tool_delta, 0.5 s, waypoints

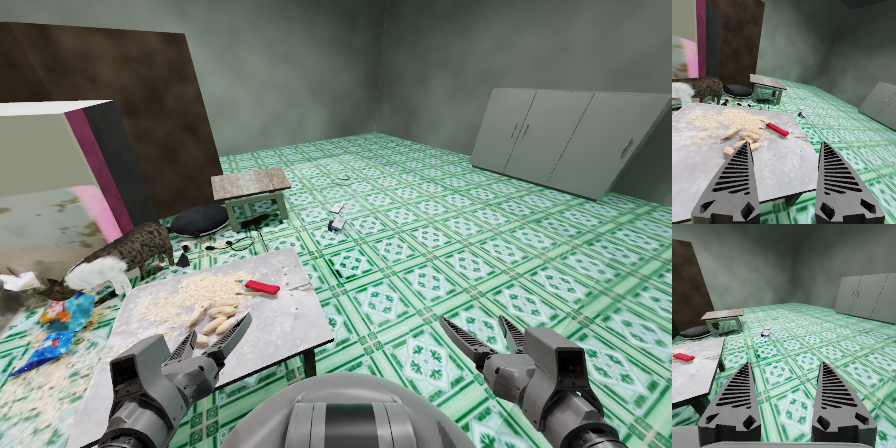R 297 450 306, 0 37 93, 100 0 0, 119. L -253 467 302, -2 39 92, 95 -28 14, 119. Base. Camera 689, 0 54 84, 100 0 0

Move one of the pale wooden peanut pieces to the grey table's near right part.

R500500500 L500500500500500500499 B525503487
